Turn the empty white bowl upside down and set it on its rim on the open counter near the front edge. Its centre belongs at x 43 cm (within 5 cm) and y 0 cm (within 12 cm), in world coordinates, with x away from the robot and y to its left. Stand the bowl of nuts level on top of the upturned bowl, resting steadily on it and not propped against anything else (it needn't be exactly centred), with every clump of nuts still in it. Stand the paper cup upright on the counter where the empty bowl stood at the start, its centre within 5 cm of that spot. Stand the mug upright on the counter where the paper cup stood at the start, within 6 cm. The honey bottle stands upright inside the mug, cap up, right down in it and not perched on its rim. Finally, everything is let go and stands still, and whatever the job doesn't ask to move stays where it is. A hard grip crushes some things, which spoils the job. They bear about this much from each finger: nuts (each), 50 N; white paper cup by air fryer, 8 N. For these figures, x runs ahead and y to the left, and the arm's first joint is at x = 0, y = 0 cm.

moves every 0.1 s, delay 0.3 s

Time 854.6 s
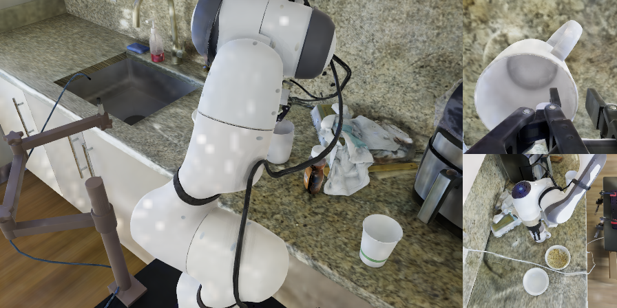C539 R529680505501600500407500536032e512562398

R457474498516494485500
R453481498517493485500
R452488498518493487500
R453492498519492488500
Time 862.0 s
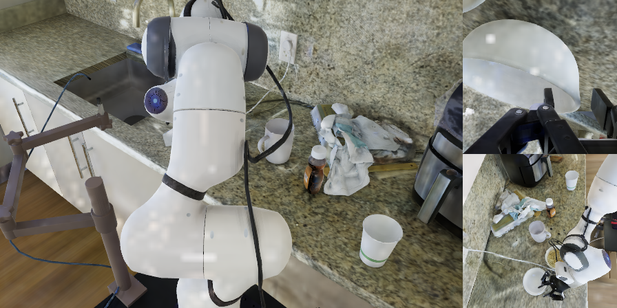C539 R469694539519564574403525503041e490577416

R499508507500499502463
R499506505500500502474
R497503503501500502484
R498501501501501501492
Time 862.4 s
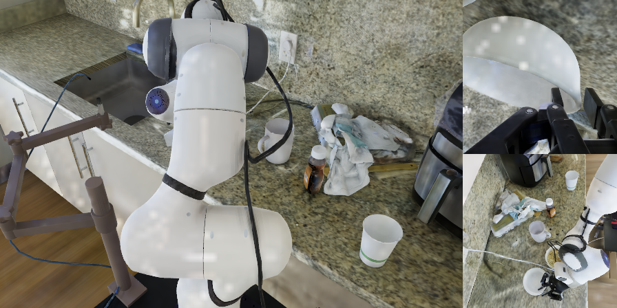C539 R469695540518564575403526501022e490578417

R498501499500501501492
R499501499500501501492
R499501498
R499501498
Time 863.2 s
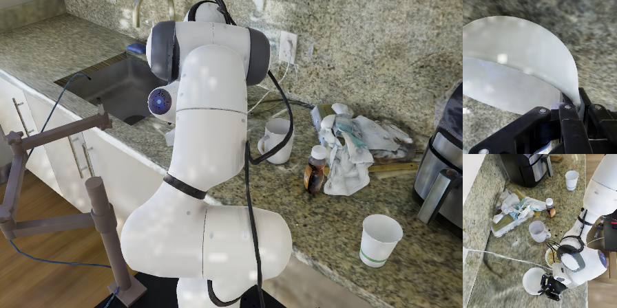C539 R469696542517564575403524501009e491580418

R495462500499499497492
R496442498498497494492
R503429487497494489492
R511423474495492485492
R519432460494492482492
R524443451492492481492
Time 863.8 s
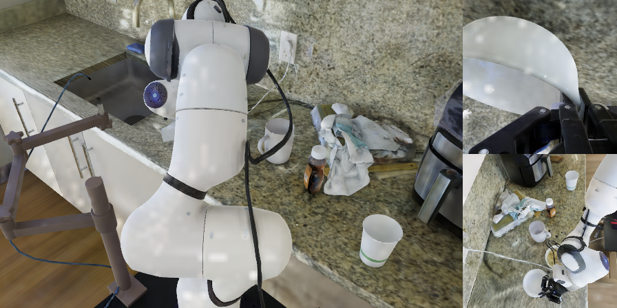C539 R466691542517565574403524501009e491577416

R530454446491493480492
R534460445491493479492
R537464444491494478492
R539465444490495477492
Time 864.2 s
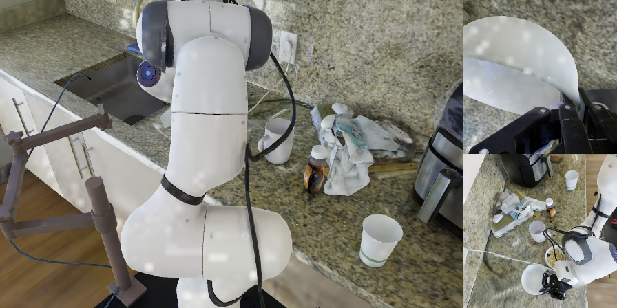C539 R467676536519567572407536491009e491567407

R539465444490496477492
R539464444489497477492
R540464445489497476492
R540465445488498476492
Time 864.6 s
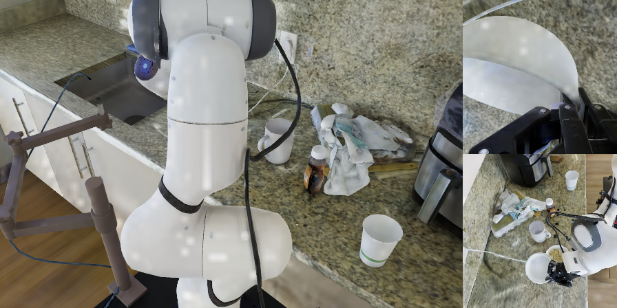C539 R473670524525570567416550480009e491558397

R539465445488498476492
R538466444487499476492
R537467444487499476492
R537467444486500476492
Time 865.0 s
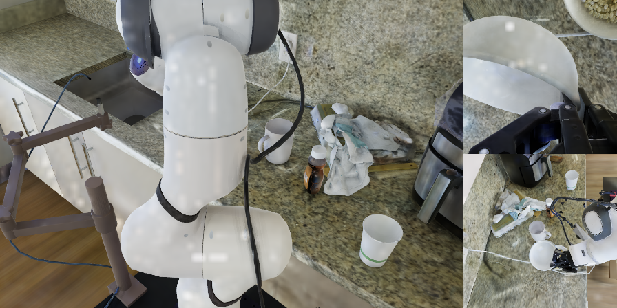C539 R481666513535571561426561472009e490552387

R536468444485500476492
R536469445484501477492
R535470445484501477492
R535471445483501478492
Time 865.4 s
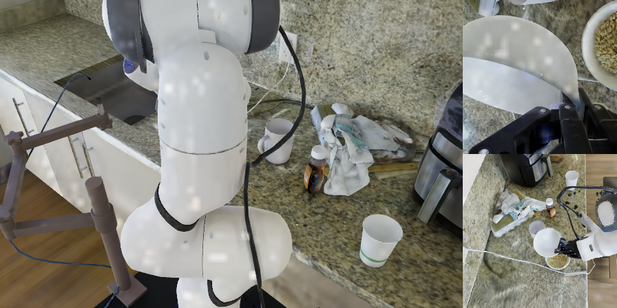C539 R491660500551569551442572461009e489547377

R534473444482501478492
R534475443481501479492
R533477443480501480492
R532478443479501481492
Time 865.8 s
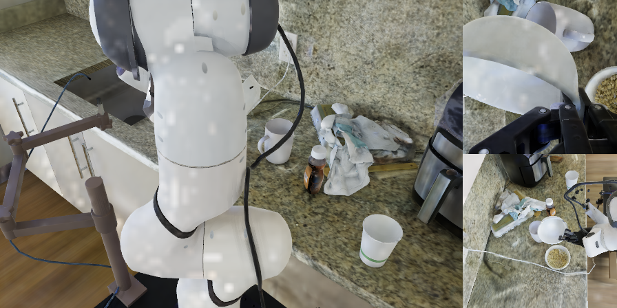C539 R500656487565564540458575449009e488545370

R532481442478501482492
R531483442477502483492
R530487442476502484492
R528490442476502486492
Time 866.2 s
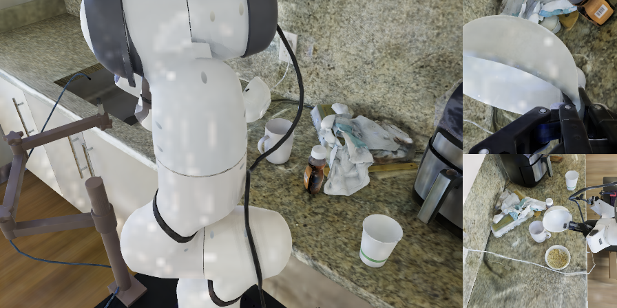C539 R507654476576558530470571437009e487544365

R527493443475502487492
R527496443474502488492
R527498445474502489492
R526502446473503490492
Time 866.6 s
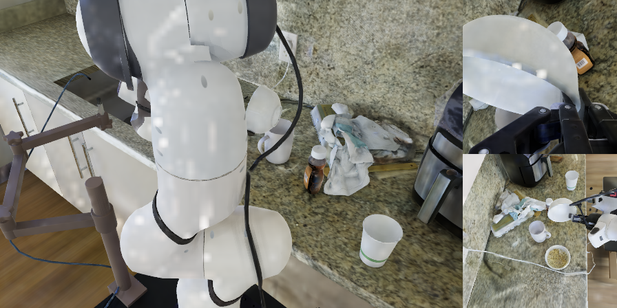C539 R516655461585551515480557420009e487544363

R526506448473504491492
R526510450473504492492
R526513452473505493492
R528515452472506494492
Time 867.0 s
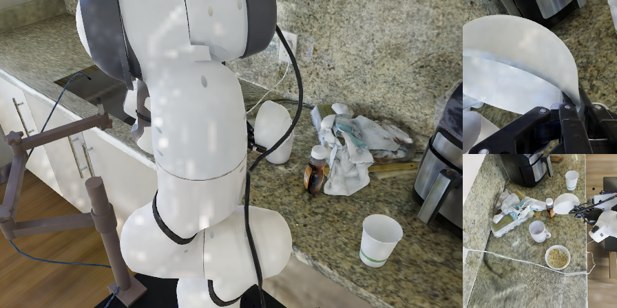C539 R523658448590544503485537409009e487544364

R528517453472506494492
R528518455472506494492
R527519456473506495492
R527519457474506495492
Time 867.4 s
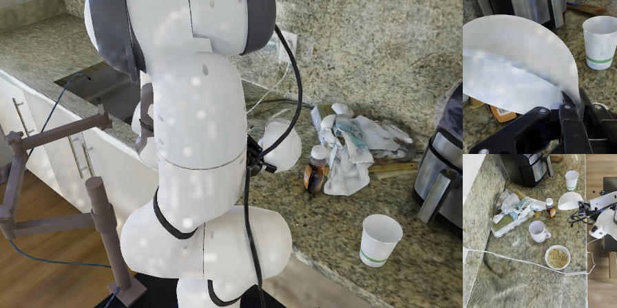C539 R528663438592538493485517403009e487545369

R527520459474506494492
R527520461475506494492
R526521466477505494492
R523519473480504494492
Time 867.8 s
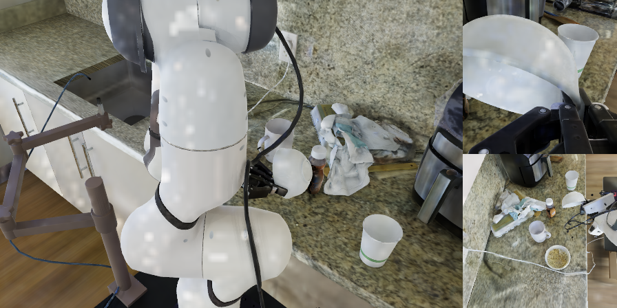C539 R535674425593531479482490402009e489549381

R521514480483504495492
R517510486487503495492
R514506491490503495492
R512502494492502495492
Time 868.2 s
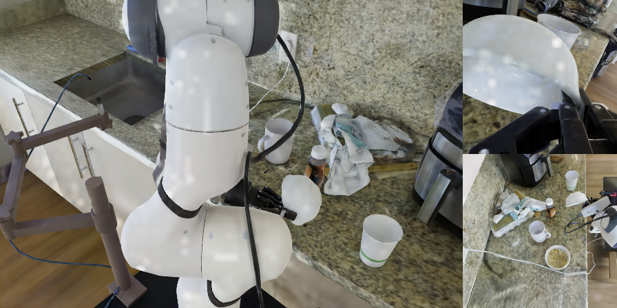C539 R540684415592524471478471407009e491555393

R511499496494502496492
R511496496495502496492
R511494496496502496492
R510497496497502497492
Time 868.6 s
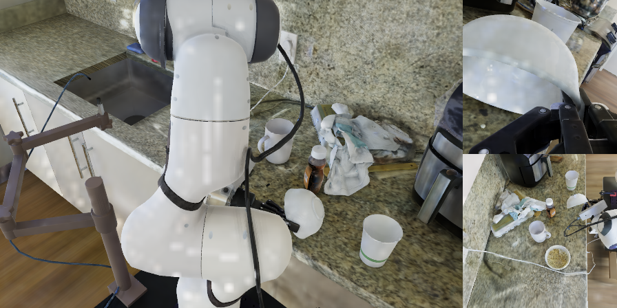C539 R542690412592521468477463410009e492561401

R509500496497502498492
R508503496497501498492
R508504495498501498492
R507503495
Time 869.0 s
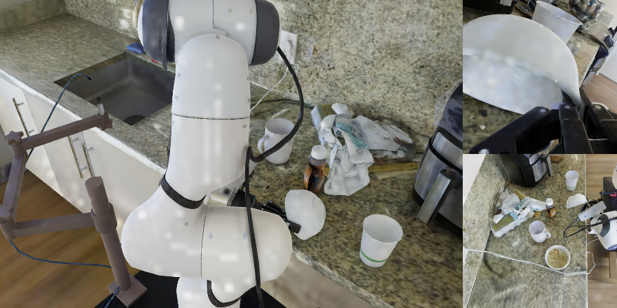C539 R543690412593518467476462411009e493563403

R507503495
R507502495
R506501495
R506500495
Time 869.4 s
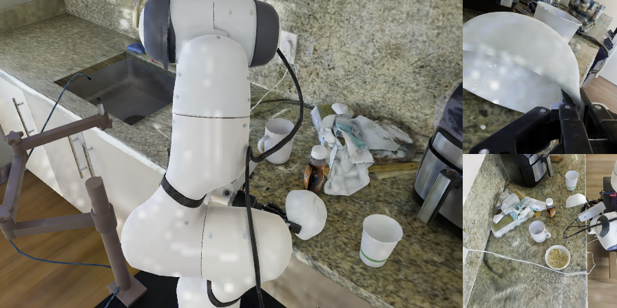C539 R543691413593517467476461411009e493564405

R506500495
R506500495
R506500496
R504500497
hold
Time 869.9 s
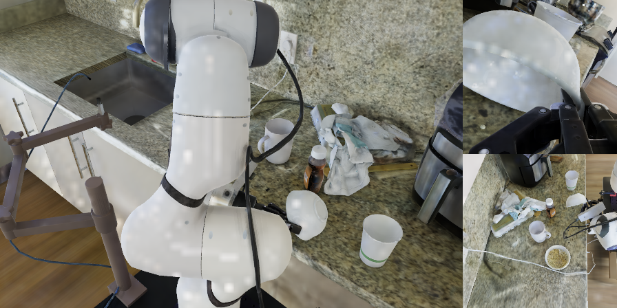C539 R543691412593517467475461411009e493564405

hold
hold
hold
R499500500499500501540
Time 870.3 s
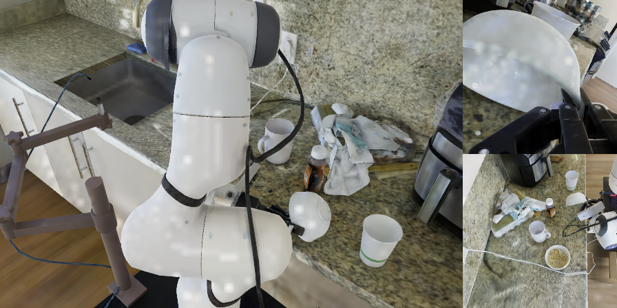C539 R545691411593516466474461412009e493565406

R499500500499500501540
R499499500499500501540
R499496501500500500540
R499495501500500499540
R500495501500500499535
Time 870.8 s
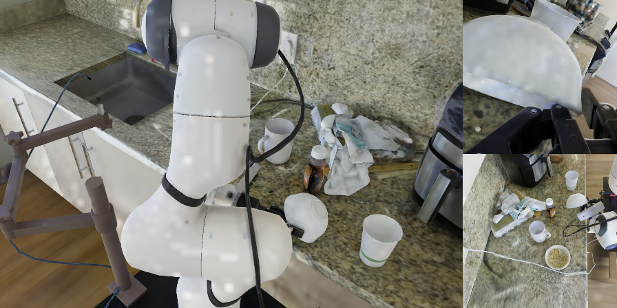C539 R545692411592517465474460412026e493565406

R500495501500500499525
R500495501500500499515
R500495501500500499506
R500495500
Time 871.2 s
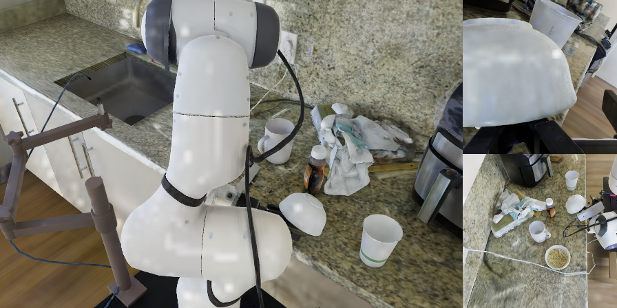C539 R545692411592517466475460412061e493565406

R500495500
R500495499
R500496499
R500498499
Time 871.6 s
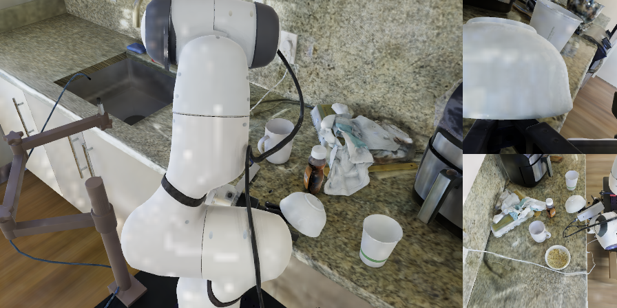C539 R545692411592517466475460412076e493565406

R499499498
R499500498
R500506498505501502500
R501511498509502505500
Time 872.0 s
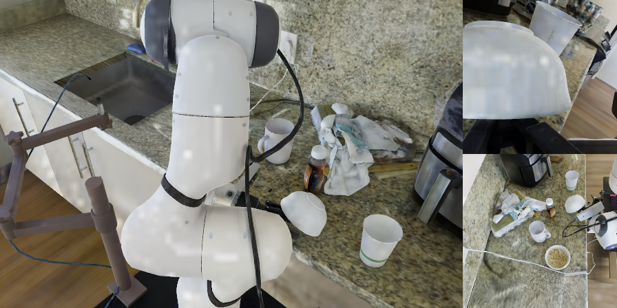C539 R545691412593516466474460412076e493565406

R500519498514503507500
R500525497518504510500
R497528498520504511500
R496528499521505511500
R492525503518504510500
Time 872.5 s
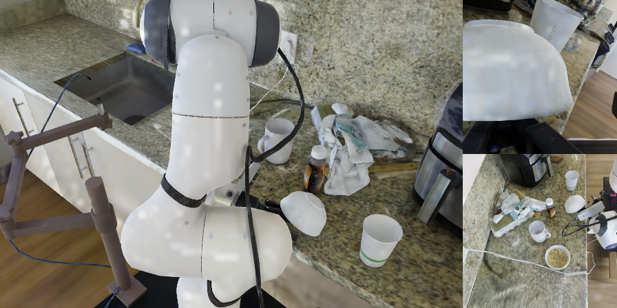C539 R544693412592521466474465410076e493564405

R489522505516503508500
R485516507512502506500
R481513507508501504500
R478509507506501503500
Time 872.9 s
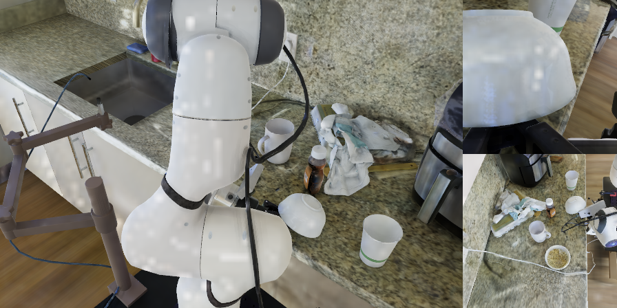C539 R542700412588534466472478407076e495562402

R475508508504501503500
R474507509504501502500
R475506510503501501500
R477498510503501500500
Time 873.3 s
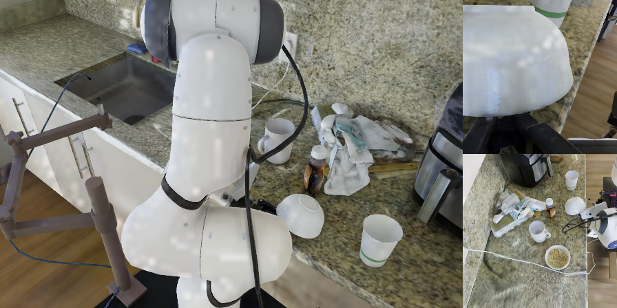C539 R537702414586539467472482406076e494561402

R479489509
R490470509504501498514
R501452509505501497514
R517445506507500496511
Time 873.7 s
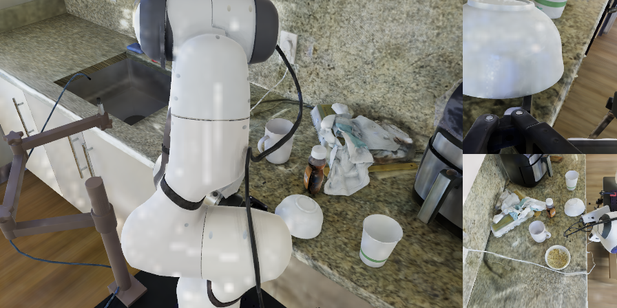C539 R531702416586541468473483405076e492561401

R528445501508498497500
R537456493507498498500
R544466489507497499500
R549476487504500499500
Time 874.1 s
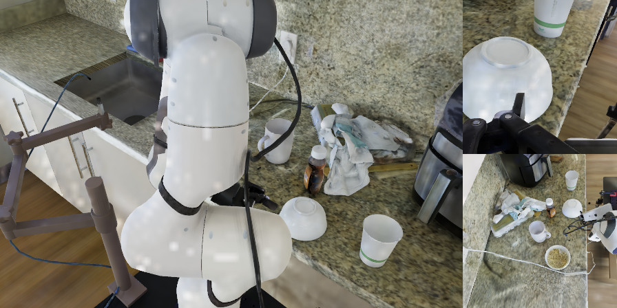C539 R531690420587539469471489405089e491556394

R549484487502502500500
R548490486502501502500
R545495488503499503500
R534499490503498504500
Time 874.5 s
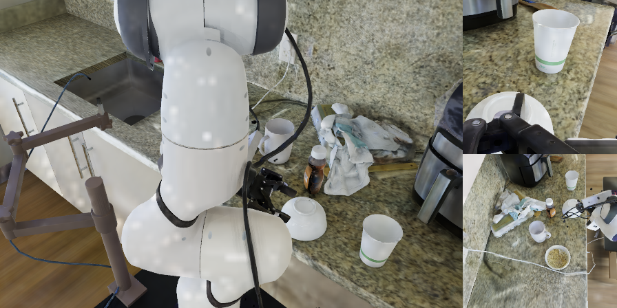C539 R542678417588536471471494405089e492548380

R528500490504495505500
R523500492505492505500
R521500492505491505500
R519500491505492505500
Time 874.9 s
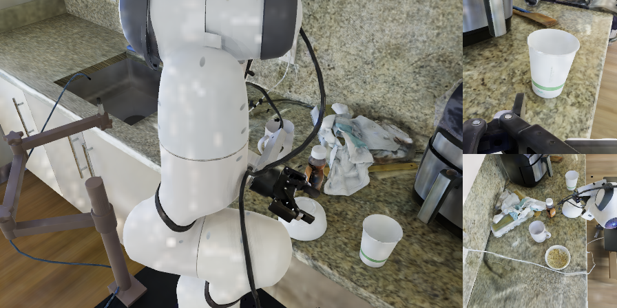C539 R555675413588537469469495405089e495546373

R515501492504494505500
R513501494503495504500
R511502495503496503500
R511502496502496503500
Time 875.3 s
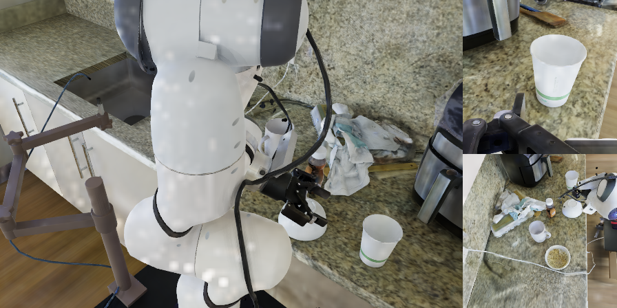C539 R560674411588540476475498403089e495544366

R511503496502496503500
R511503496502497503500
R509504497502497503500
R507504499502497503500
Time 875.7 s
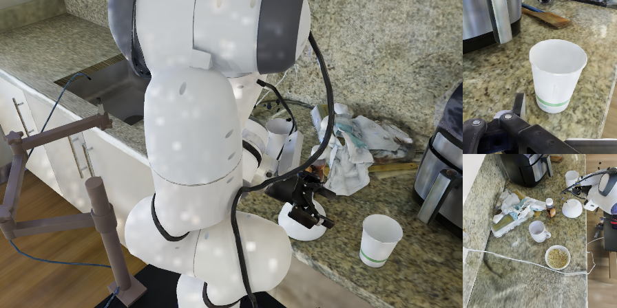C539 R563673409589541479477499403089e495543361

R505505500501498503500
R504505500501498503500
R503505501501498502500
R503505501501498502500
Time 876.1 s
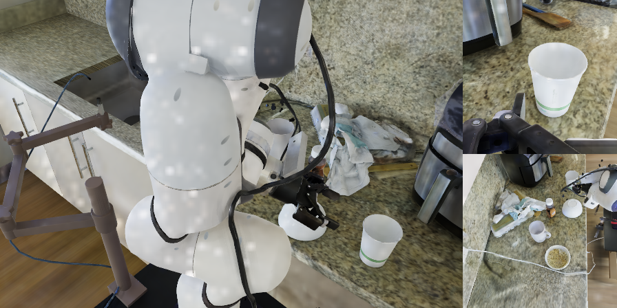C539 R565672408589542480478500402089e495543359

R503504500
R502503500
hold
hold
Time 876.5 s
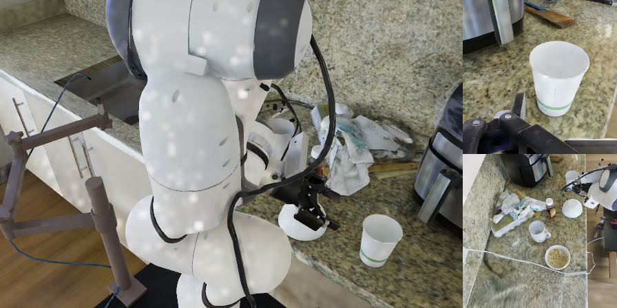C539 R565673408588543481479500402089e495543358

hold
hold
R507505499
R514511498500499500500
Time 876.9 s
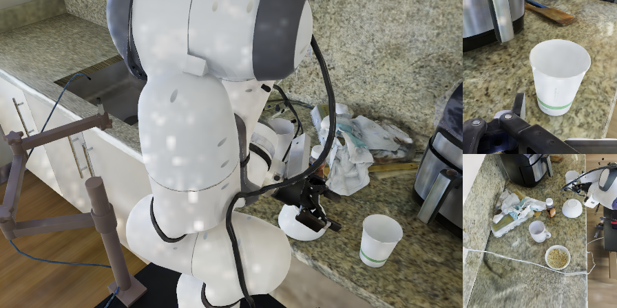C539 R566674408588544482480500402089e495543358

R524521495500498500500
R530532492500498501500
R533539491500498501500
R537540491
R541538495
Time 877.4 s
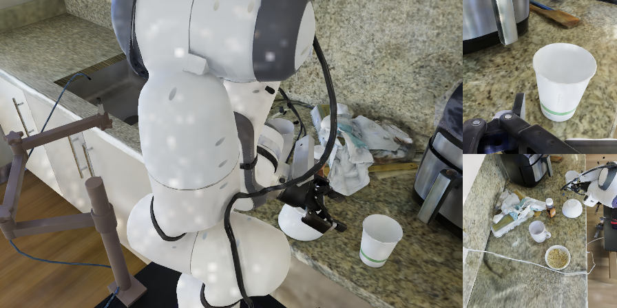C539 R570675408589544485483501401089e496543359

R543534498
R540530500
R535527500
R527523502
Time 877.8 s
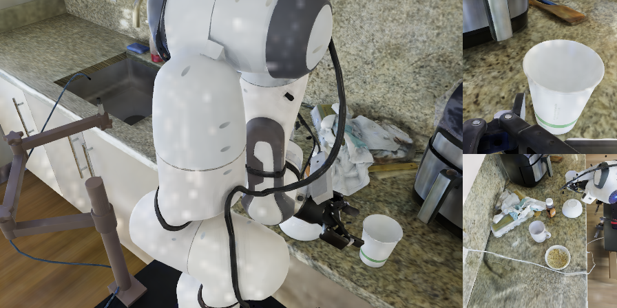C539 R580683404589544488486501401089e503545367

R520519502
R514515503
R509512504
R506510504
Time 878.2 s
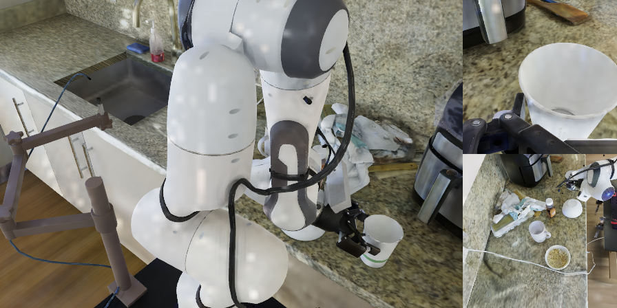C539 R589688402589544487485500401089e509548374

R505508503
R505508503501500500493
R505508503501500500493
R504507502500500500495
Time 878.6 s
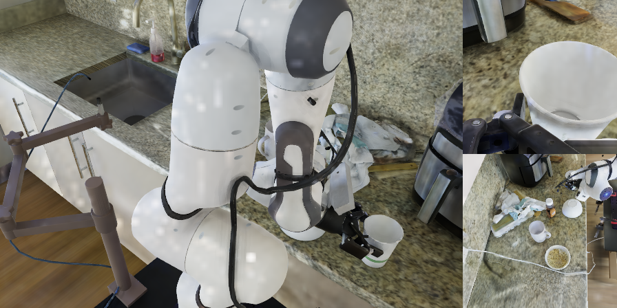C539 R590689403589544487485500401089e511549376

R503506502
R502503502
hold
hold
